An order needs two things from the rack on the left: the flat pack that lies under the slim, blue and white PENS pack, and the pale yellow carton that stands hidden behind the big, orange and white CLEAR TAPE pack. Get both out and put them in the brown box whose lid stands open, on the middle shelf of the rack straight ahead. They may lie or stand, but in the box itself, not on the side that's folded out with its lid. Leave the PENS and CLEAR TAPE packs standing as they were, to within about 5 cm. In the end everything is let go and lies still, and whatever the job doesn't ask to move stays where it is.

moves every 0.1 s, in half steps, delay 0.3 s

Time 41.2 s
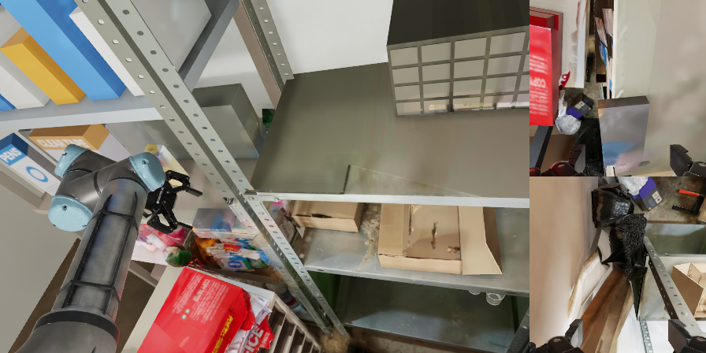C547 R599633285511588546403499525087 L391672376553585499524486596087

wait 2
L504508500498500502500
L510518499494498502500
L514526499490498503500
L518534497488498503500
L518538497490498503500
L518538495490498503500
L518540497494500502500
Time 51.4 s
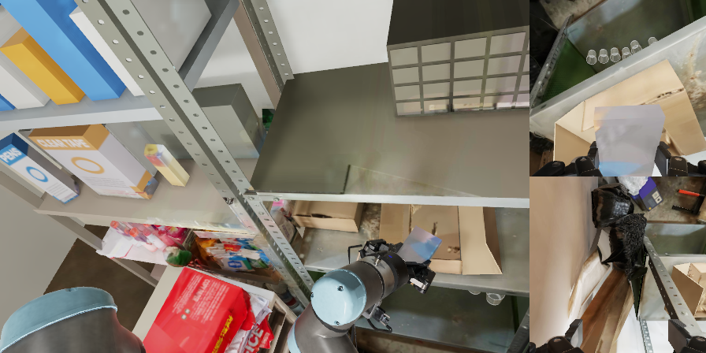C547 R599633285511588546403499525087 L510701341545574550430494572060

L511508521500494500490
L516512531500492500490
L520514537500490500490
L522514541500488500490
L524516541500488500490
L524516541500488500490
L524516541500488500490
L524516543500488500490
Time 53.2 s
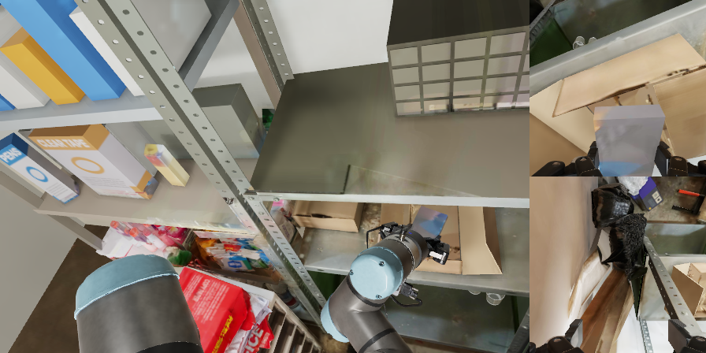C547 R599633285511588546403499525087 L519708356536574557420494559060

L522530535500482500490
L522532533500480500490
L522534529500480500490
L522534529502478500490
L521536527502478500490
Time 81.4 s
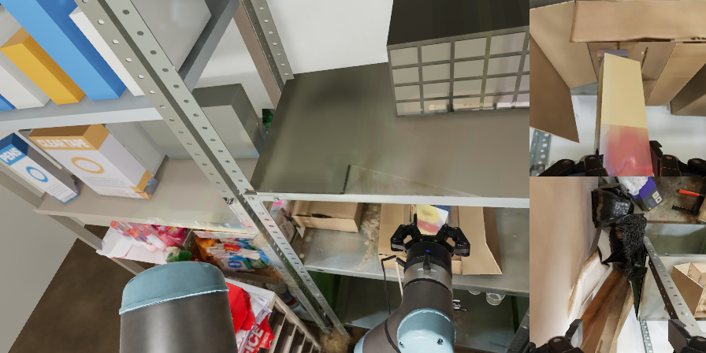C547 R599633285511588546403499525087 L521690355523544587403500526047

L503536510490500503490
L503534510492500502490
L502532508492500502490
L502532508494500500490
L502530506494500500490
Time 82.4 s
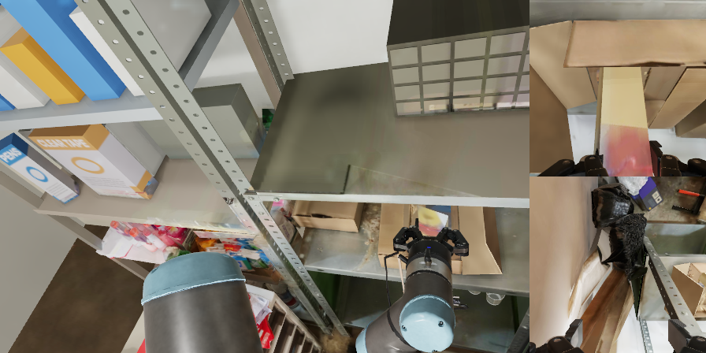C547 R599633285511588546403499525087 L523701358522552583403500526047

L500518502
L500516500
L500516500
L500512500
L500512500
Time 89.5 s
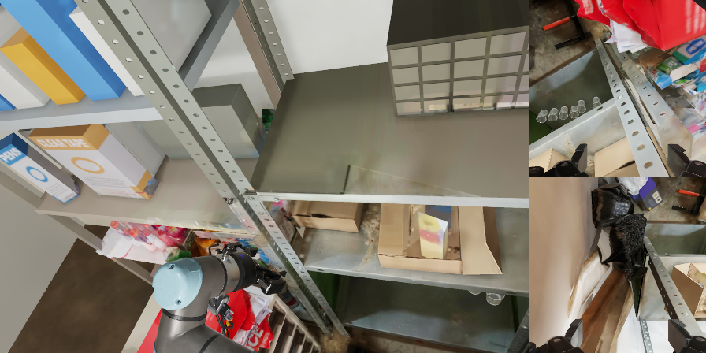C547 R599633285511588546403499525087 L428691344521586547429480568084

L395460456506502506500
L434474469
L463484482
L481492491
L492496494
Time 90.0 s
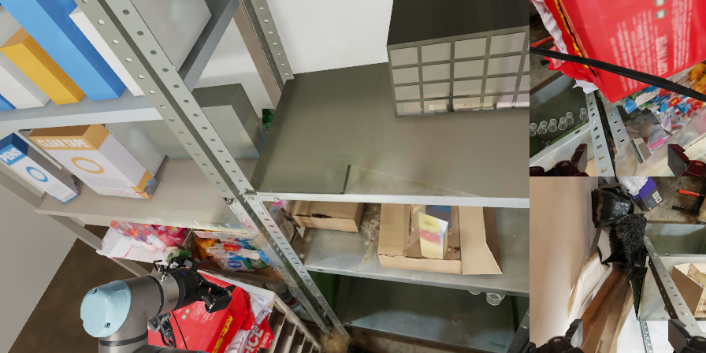C547 R599633285511588546403499525087 L403682336518585550432475568084

L498498498
hold
hold
L504502502
hold
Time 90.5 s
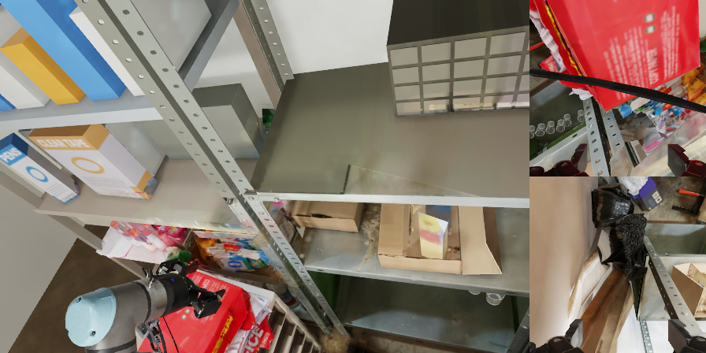C547 R599633285511588546403499525087 L399681334518584551432474568084

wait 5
L494494508
L484476533504504502500
L464448570508508506500
L436418618515512509500
L401396666521516515500
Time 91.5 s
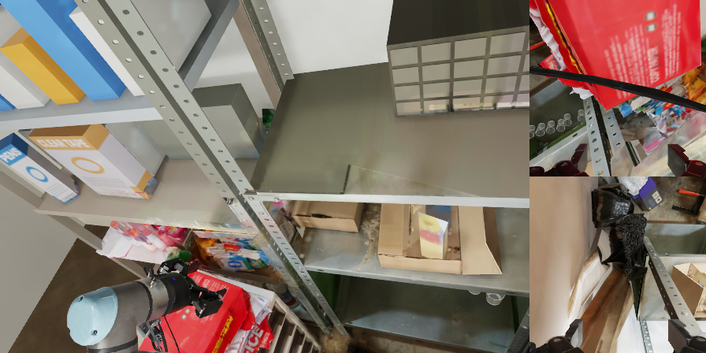C547 R599633285511588546403499525087 L400681335518584550432474568084

L357386708525520521500
L375410671521516517500
L332414691523518521500
L285426702525518527500
L316444662521514521500
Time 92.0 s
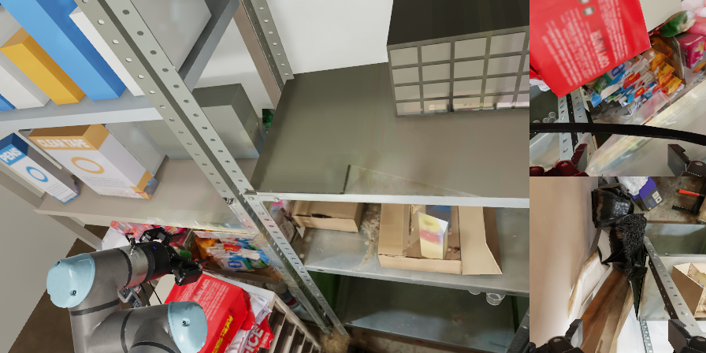C547 R599633285511588546403499525087 L389669353517581556438465570084

L265454673526516529500
L318472622519512521500
L265482629521514527500
L317490592515510521500
L261502597519512527500
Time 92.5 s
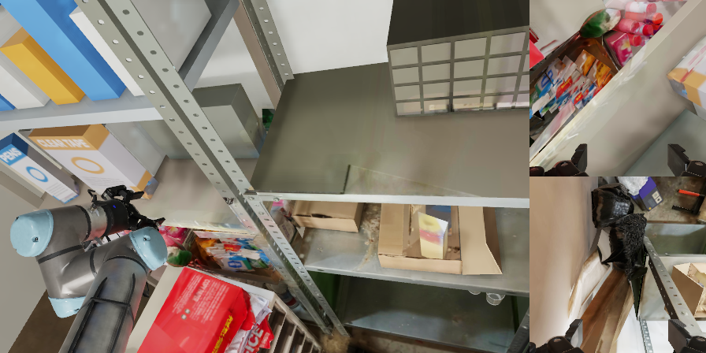C547 R599633285511588546403499525087 L362659381513576564449450570084

L220518589520512533500
L267518569517510527500
L245530554518510531500
L248538536516510531500
L261540521514508531500
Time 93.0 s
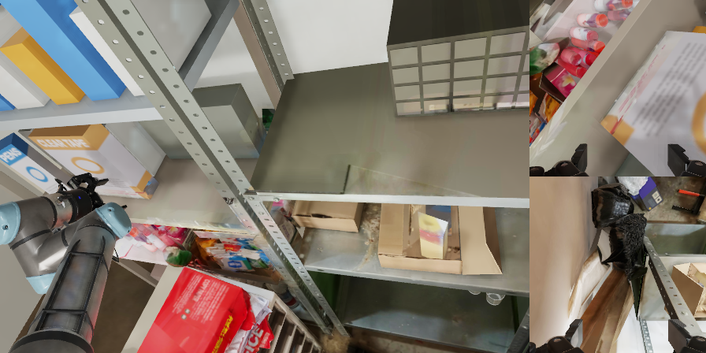C547 R599633285511588546403499525087 L328658397507571570461437567084

L304536511511508525500
L366526503509504518500
L420514500505502510500
L458506498502502506500
L478502499
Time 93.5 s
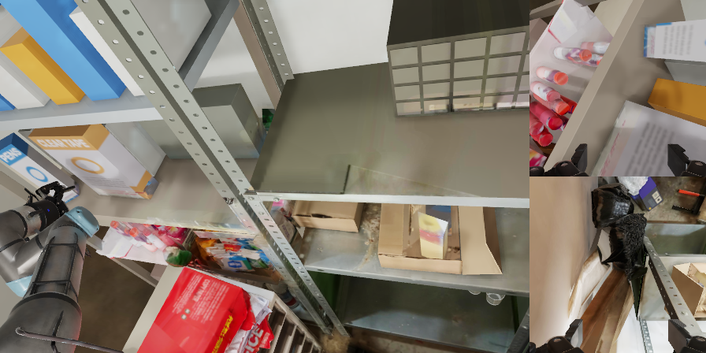C547 R599633285511588546403499525087 L293664403500566575475427564084

L488500499
L494500498
hold
hold
hold
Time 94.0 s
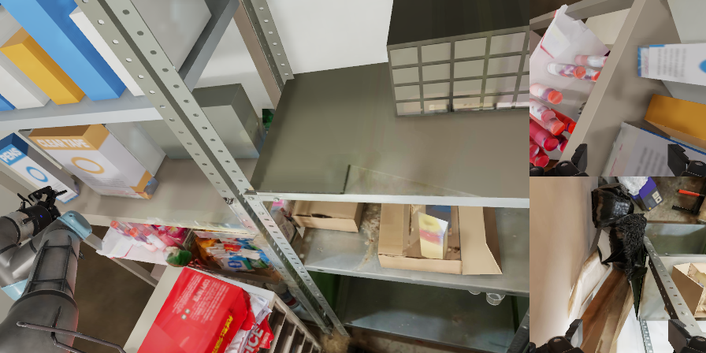C547 R599633285511588546403499525087 L286665403499565576478425563084

hold
hold
L497500512504508500474
L493500522510518501474
L488502533514526503474
L484504539516532505490
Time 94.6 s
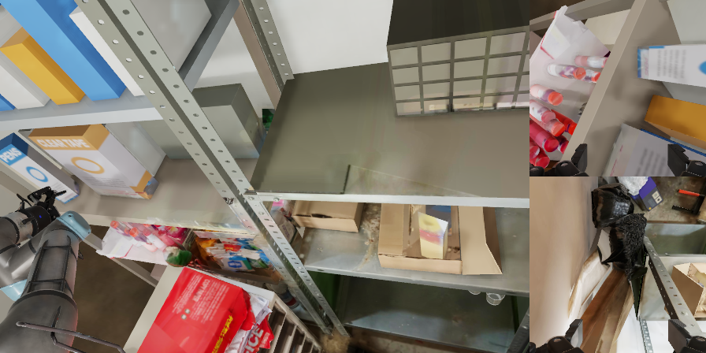C547 R599633285511588546403499525087 L285665403499565576478425563084

L482504541518536505490
L480506543518538507500
L480506543518538507500
L480506543518538507500
L480506543518538505500
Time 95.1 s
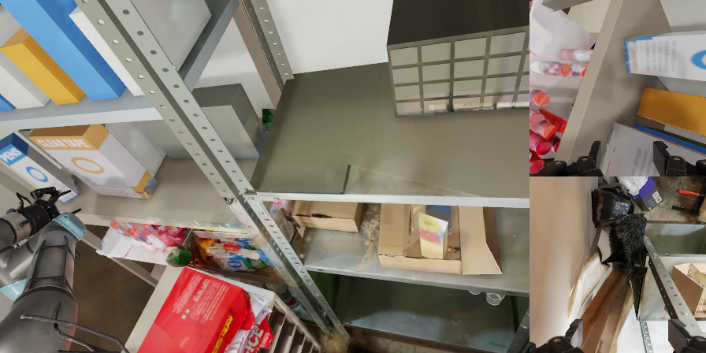C547 R599633285511588546403499525087 L284665408508559580488421560058

L482506543518538505500
L482506543518538505500
L482506543518536505500
L486506545516532505500
L490508545514528505500
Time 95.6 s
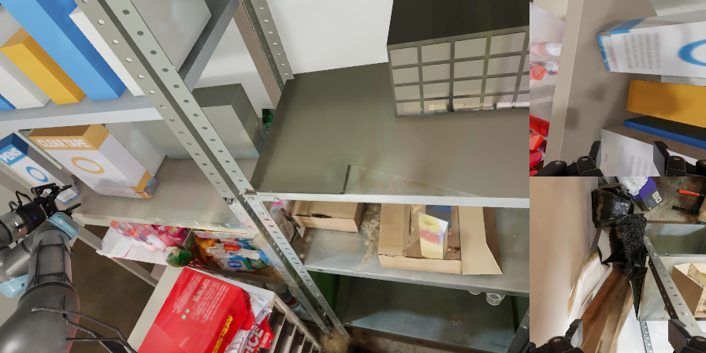C547 R599633285511588546403499525087 L281666414523552582502415553058

L496508546510522503500
L502508546506516502500
L509508548504510502500
L515508547
L517508547
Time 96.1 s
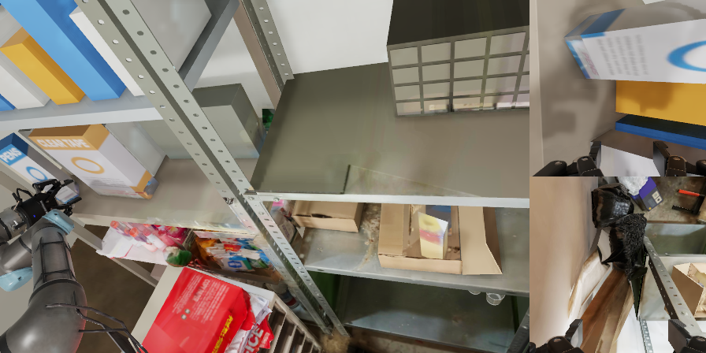C547 R599633285511588546403499525087 L279667421535546581512412545058

L519508547
L519508547
L519508547
L522508543
L526506539
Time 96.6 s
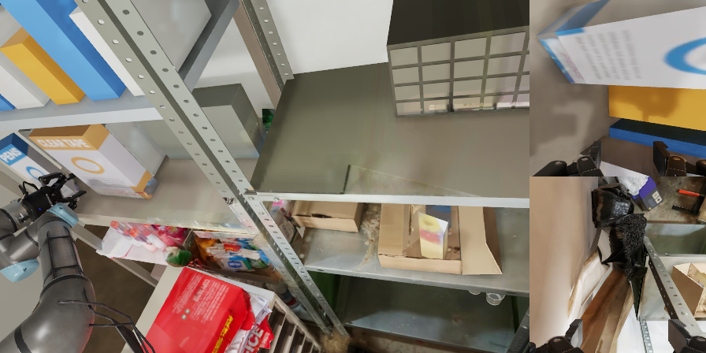C547 R599633285511588546403499525087 L281668428538545581514411543058

L531506524
L539504512
L542504502
L546498494
L548494489
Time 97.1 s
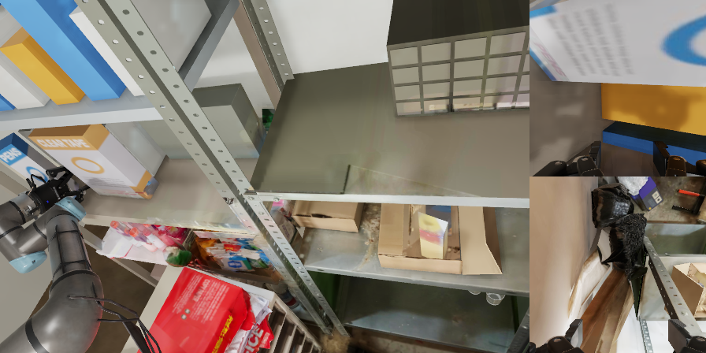C547 R599633285511588546403499525087 L284669433538545581514411543058

L549496487
L549496485
L547496485
L547496485
L547496485
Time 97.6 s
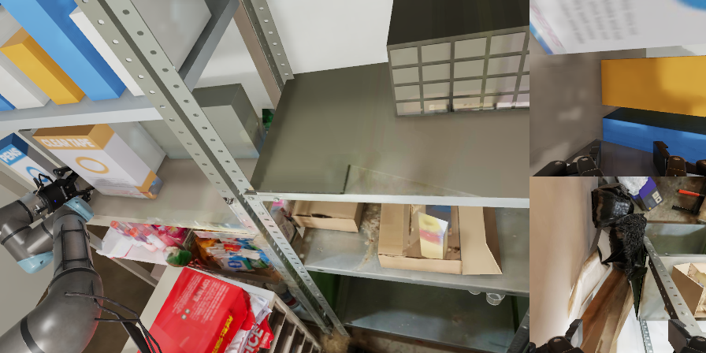C547 R599633285511588546403499525087 L290670433538545581514411544058

L549496485
L549496485
L549496485
L549496485
L549496485
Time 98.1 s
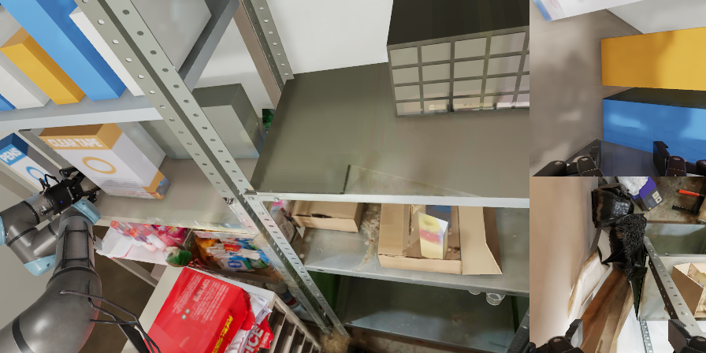C547 R599633285511588546403499525087 L297670430538545581514411544058

L549496485
L549496483
L549496483
L549496483
L549496485
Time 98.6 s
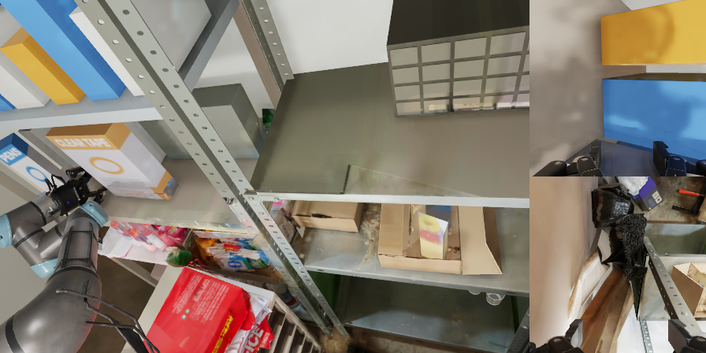C547 R599633285511588546403499525087 L304670428538545581514411544058

L549496485
L549496485
L549496485
L549496485
L549496483
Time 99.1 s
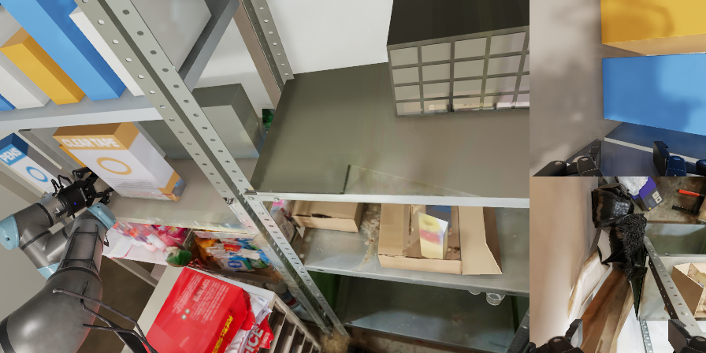C547 R599633285511588546403499525087 L311670426538545581514411544058

L549496483
L549496483
L549496485
L549496485
L549496485
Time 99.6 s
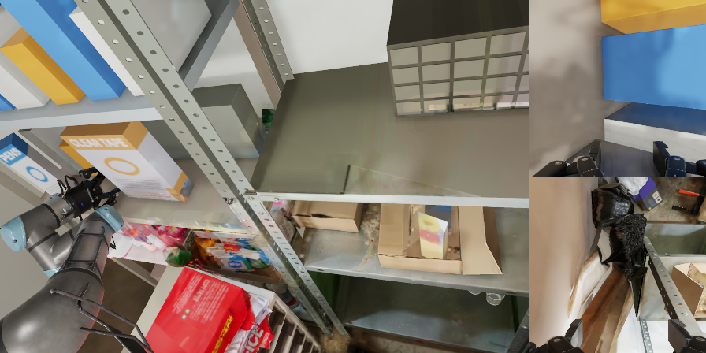C547 R599633285511588546403499525087 L318670423538545581514411544058

L549496485
L549496483
L549496483
L549496483
L549498483
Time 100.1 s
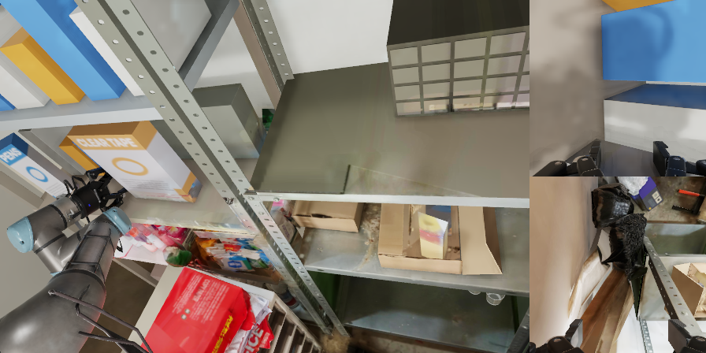C547 R599633285511588546403499525087 L325669421538545581514411544058

L549498483
L549498485
L549498485
L549496485
L547496483
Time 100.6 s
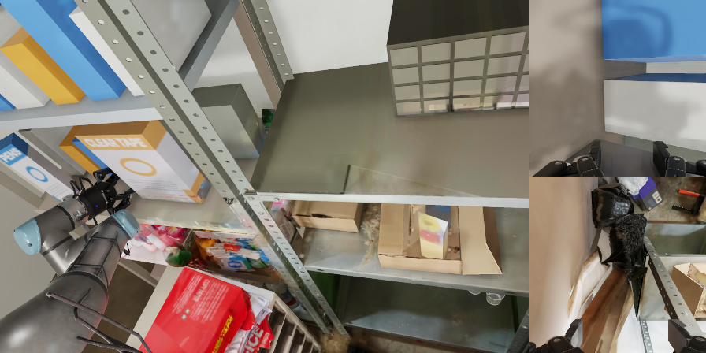C547 R599633285511588546403499525087 L332669418538545581514411544058

L549496483
L549496483
L549498483
L549498485
L527494487
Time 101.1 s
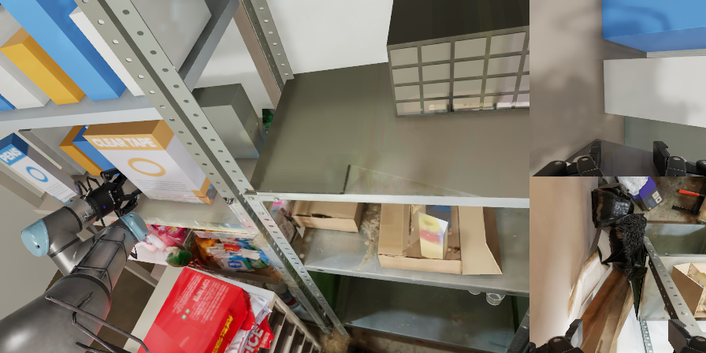C547 R599633285511588546403499525087 L339669416538545581514411544058

L505490490
L486486493
L472484496
L462482496502496498500
L460480496502494494500
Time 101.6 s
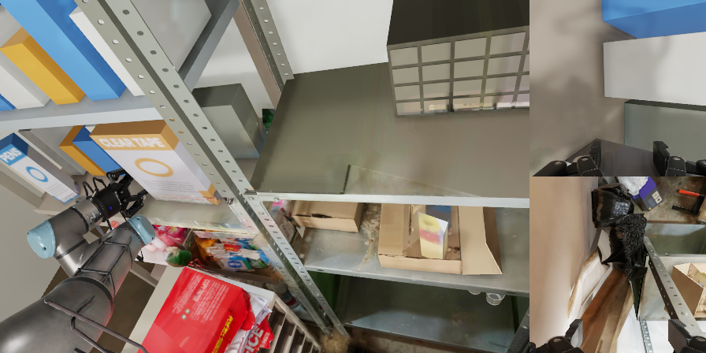C547 R599633285511588546403499525087 L344669414538545581514411544058

L458482496505488488500
L460484494505482484500
L468486496505484486500
L470486496507482484500
L472488496507480482500
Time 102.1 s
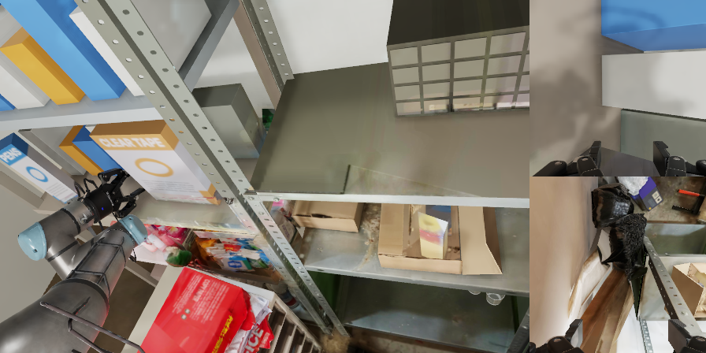C547 R599633285511588546403499525087 L339666413537544582511410543058

L474490495507480482500
L474488495507480482500
L476490495507480482500
L476490497507480484500
L478490497505482484500
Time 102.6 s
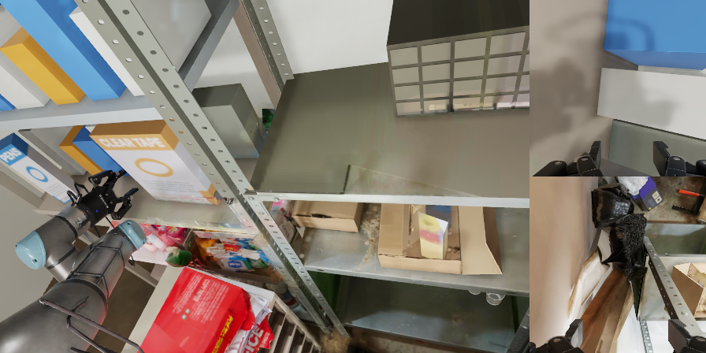C547 R599633285511588546403499525087 L334664413532538587499408540058

L476486497505482480500
L472482498505480476500
L470478498504480470500
L468474498506480468500
L474478499505484474500
